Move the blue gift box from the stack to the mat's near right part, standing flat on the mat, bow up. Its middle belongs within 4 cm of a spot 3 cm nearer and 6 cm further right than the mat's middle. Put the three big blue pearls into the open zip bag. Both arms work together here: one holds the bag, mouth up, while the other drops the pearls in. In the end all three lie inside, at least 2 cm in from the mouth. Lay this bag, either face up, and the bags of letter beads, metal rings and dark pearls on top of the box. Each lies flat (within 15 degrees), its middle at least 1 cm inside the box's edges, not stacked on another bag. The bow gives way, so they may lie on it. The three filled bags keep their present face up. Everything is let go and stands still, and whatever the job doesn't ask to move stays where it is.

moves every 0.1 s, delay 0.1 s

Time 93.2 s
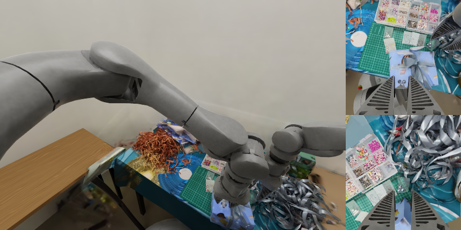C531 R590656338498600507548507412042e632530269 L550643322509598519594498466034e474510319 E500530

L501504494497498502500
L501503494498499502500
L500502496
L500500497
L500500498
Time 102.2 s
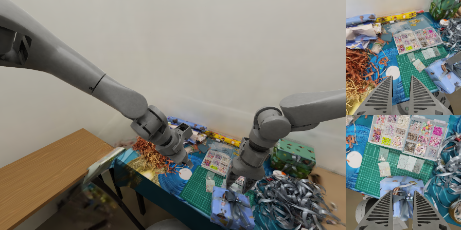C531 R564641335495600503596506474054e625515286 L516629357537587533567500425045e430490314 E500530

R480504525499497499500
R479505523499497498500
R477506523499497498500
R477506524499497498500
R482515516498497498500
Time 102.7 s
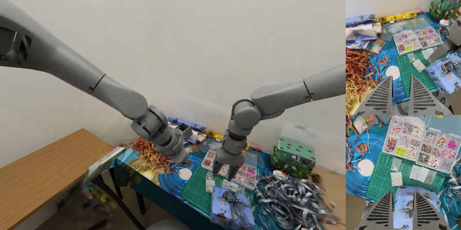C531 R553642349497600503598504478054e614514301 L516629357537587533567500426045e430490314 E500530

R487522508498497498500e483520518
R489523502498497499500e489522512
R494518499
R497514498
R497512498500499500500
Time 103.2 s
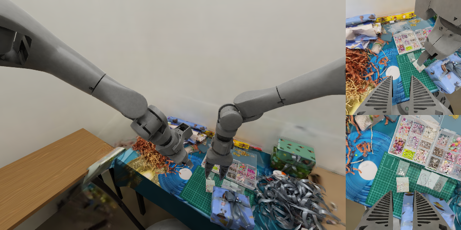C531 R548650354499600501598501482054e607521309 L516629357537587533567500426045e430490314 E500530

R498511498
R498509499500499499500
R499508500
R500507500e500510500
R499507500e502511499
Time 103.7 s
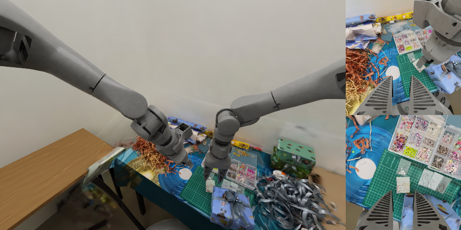C531 R547654353500600501599500484054e605523310 L516629357537587533567500425045e430490314 E500530

R500507499
R501507500
R500504501
R499501501
hold
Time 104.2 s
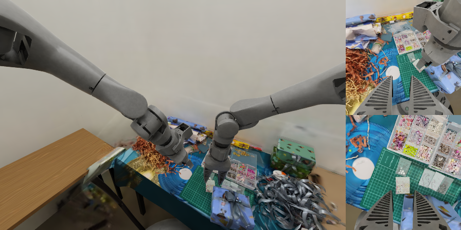C531 R548656353500600501599500484054e606526310 L516629357537587533567500425045e430490314 E500530

hold
hold
R499500501
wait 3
R499507500500499500500
R499513500
R500517500
R500516499500499500500
R501514499
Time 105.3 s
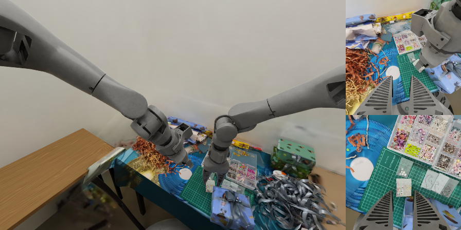C531 R547661353500600501599501485054e604529311 L516629357537587533567500425045e430490314 E500530

R502512499
R502510499e500511499
R502508498e501511498
R503508497
R503507498
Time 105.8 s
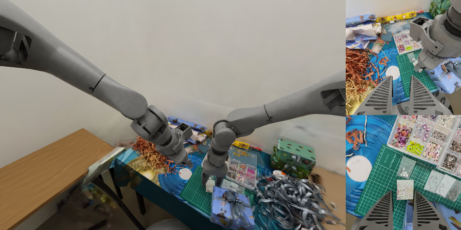C531 R546666353499600502599501485054e604533311 L516629357537587533567500425045e430490314 E500530

R502506500
R501506501
R500504501
hold
hold
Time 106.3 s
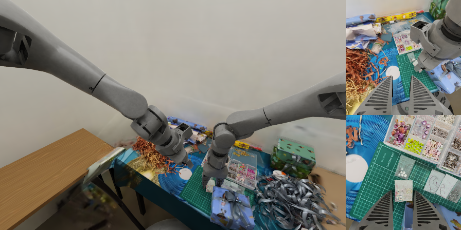C531 R547668353500600501599500485054e604535311 L516629357537587533567500425045e430490314 E500530

R500500500500499500495
R500500500500499500495
R501500499500499500494
R501500499500499500494
R501500499500500500494
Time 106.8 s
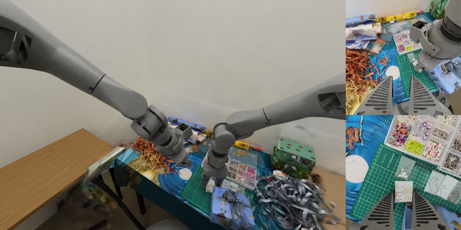C531 R547668353500600502599500486046e603535311 L516629357537587533567500425045e430490314 E500530

R500500499500500500494
R501500499500500500495
R501500500500500500495
R501500501500500500507
hold
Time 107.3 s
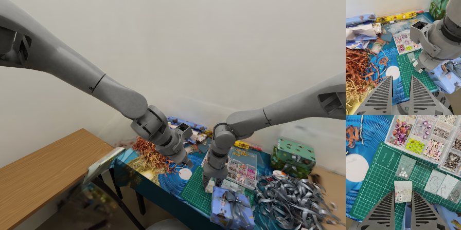C531 R547668353500600502599501486043e604534311 L516629357537587533567500425045e430490314 E500530

hold
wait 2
R501489501
R501478502500501500500
R501465503500503500500
R500457504500503500500
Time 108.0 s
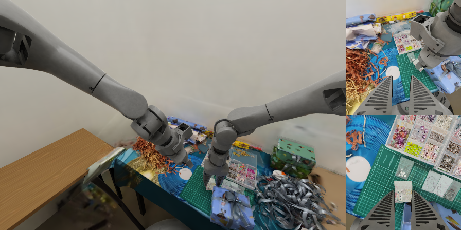C531 R548663353500600501599500485043e605531310 L516629357537587533567500425045e430490314 E500530

R501455500500503500500
R505457494500503500500
R509470483
R513483474501503500500
R513491475501503500500
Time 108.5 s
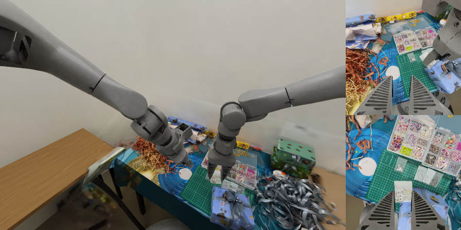C531 R550645348500600501598500481043e612522305 L516629357537587533567500425045e430490314 E500530

R512493476501503500500
R515496471500503500500
R514497471500503500500e517490477
R514498472501503500500e515489477
R512496474502503501500
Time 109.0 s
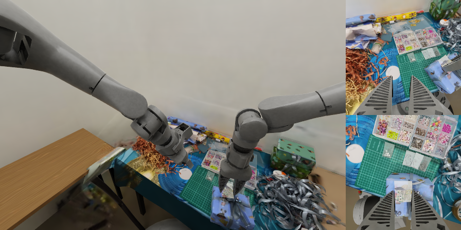C531 R558644332501600500597499477043e622519293 L516629357537587533567500425045e430490314 E500530

R511497474501503501500
R511499475e512496476
R510501478501503500500e510494479
R507499485
R506499488
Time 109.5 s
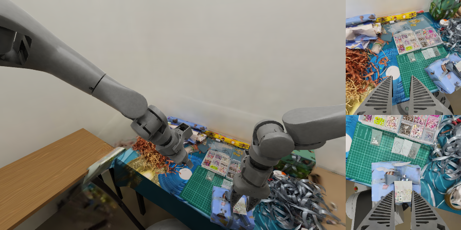C531 R564645318501600501597499474043e628518282 L516629357537587533567500425045e430490314 E500530

R504500491
R503503494500502500500e501494497
R503506495e499493501
R503505497
R502504496
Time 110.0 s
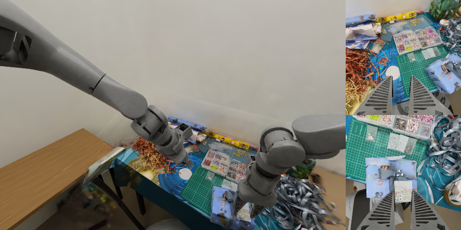C531 R566646314500600501596500473043e630517277 L517629357537587533567500425045e430490314 E500530

R501504496
R501503498
R500504499
R500505499
R500506499e498498504
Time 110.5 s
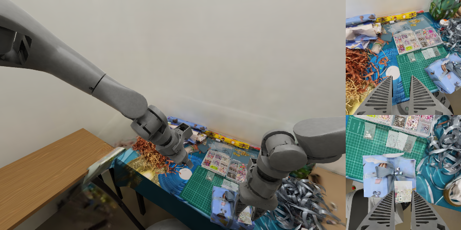C531 R566648313500600501596500473043e630518277 L517629357537587533567500425045e430490314 E500530

R501504501e498497504
R502503500
R501502498
R501501498
hold
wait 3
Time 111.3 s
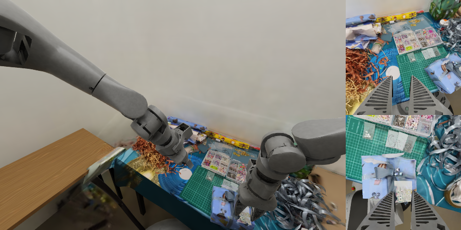C531 R566649313500600502596500473043e630517278 L517629357537587533567500425045e430490314 E500530

hold
hold
R500501499500500500514
R500501500500500500507
R499500500
hold
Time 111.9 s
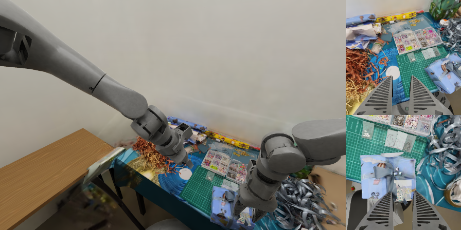C531 R567650313501600501596500472051e630517278 L517629357537587533567500425045e430490314 E500530

hold
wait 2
R500492502
R501484503
R505481512500502501495
R509481522500504501495
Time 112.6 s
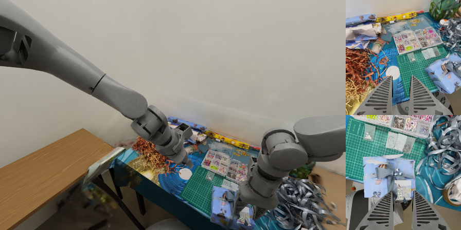C531 R567646314500600501596500472049e630516277 L517629357537587533567500425045e430490314 E500530

R514489531501506500494
R515495536501506500500
R514499531500505500500
R514501529500505500500
R514501530500505501500e497506508
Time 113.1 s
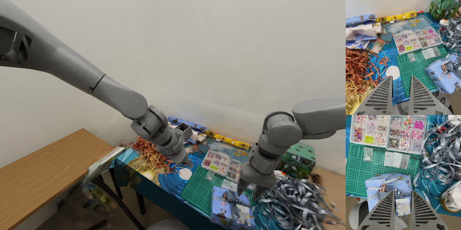C531 R573642329500600502592501462041e629515278 L517629357537587533567500425045e430490314 E500530

R513501525500505501500e498508507
R513505523499506500500
R513507528499507500500
R511507523499505500500
R507515511499504500500e497511507
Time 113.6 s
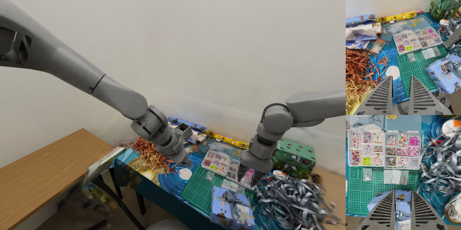C531 R580643344500600503588502452041e627516284 L517629357537587533567500425045e430490314 E500530

R503521505500504501500e499515505
R504523501500505500500
R504516502500504500500
R501512502
R500511501500502500500
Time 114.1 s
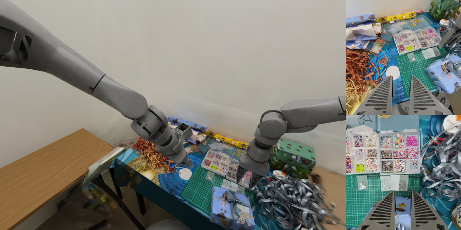C531 R581651346499600502584502446041e626521287 L517629357537587533567500425045e430490314 E500530

R500509500
R499507500e501510498
R499506501500501500500e502511497
R503508497
R503507498500502500500
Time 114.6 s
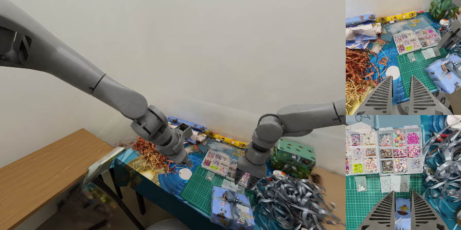C531 R580655346499600502583502445041e625524287 L517629357537587533567500425045e430490314 E500530

R502506501
R501505501
R501502502
R501500502
R501499503
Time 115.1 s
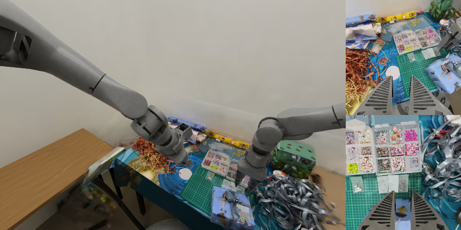C531 R581657346499600502582502443041e626525287 L517629357537587533567500425045e430490314 E500530

R501499503
R501500502
R501500502
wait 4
R500507500
R500515500500501500500
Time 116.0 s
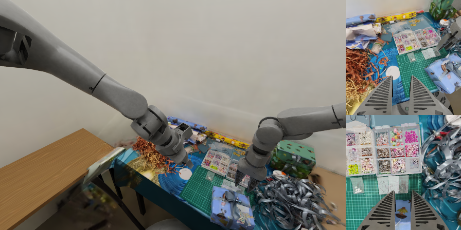C531 R581657346499600503582503443041e625526287 L517629357537587533567500425045e430490314 E500530

R501519499
R502519499
R501515499e499515500
R501512499e500515498
R503512492
